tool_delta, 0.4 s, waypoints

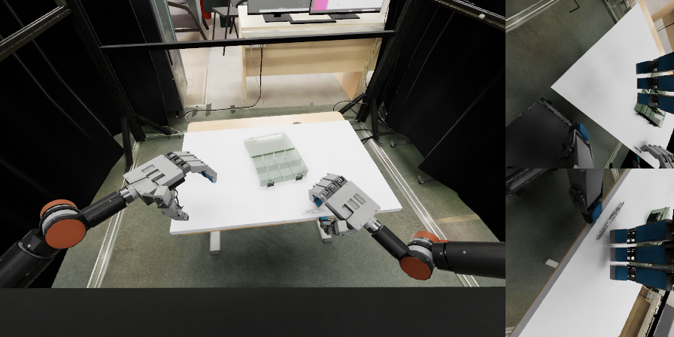R 230 678 372, -3 95 30, 10 31 -95, 30, tips -100 -66 136, -97 -107 133, -71 -124 130, -45 -139 126. L -199 571 347, 7 100 -4, 19 3 98, 120, tips -103 42 146, -143 184 138, -113 200 137, -83 213 136. Base. Head 0 50. Camera 686, -1 77 64, 100 1 0

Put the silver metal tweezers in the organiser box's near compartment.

R500501502500500500503t500500500i500500500m500500500r500500500 L500500500500500500501t500500500i501499500m500499500r500499500 B499499500 E500500
